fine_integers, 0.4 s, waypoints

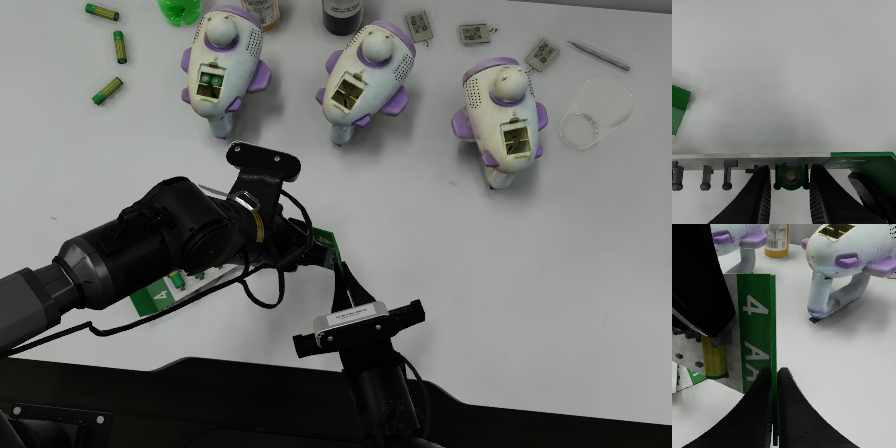R 233 -23 128, 87 37 -33, 39 -92 0, 1. L 260 36 146, 18 -33 -93, -21 -93 29, 19. Camera 101 -30 863, 25 3 -97, 12 -99 0
23329,-2262,12772,-23475,-4790,-16603,137,25999,3622,14635,27953,-2631,3055,1939

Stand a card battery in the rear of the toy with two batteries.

23329,-2261,12780,-23473,-4800,-16596,0,26003,3620,14521,28047,-2589,3005,0
